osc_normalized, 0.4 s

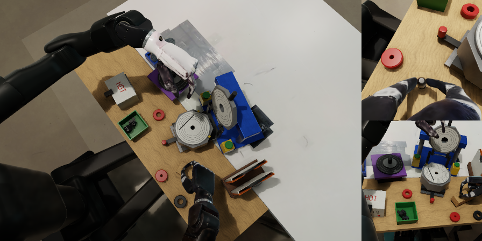R 436 -127 66, -31 63 -71, 90 44 1, 11, tips -19 89 179, -20 122 189, -27 87 128, -44 92 126, -64 97 121. L 524 20 303, -31 -64 -70, 69 -66 30, 24, tips -2 104 163, -4 152 168, 13 111 115, 30 104 112, 46 110 111. Camera 399 -187 917, 13 24 -96, 85 -52 -1

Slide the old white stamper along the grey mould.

[-0.005, 0.001, -0.008, -0.001, -0.004, -0.005, 0.49, 0.000, -0.015, 0.005, 0.000, 0.019, 0.005, 0.000, 0.000, 0.000, 0.000, 0.000, 0.000, 0.000, 0.000, 0.000, 0.000, 0.000, 0.000, 0.000, 0.000, 0.000, 0.36, 0.000, 0.000, 0.000, 0.000, 0.000, 0.000, 0.000, 0.000, 0.000, 0.000, 0.000, 0.000, 0.000, 0.000, 0.000]
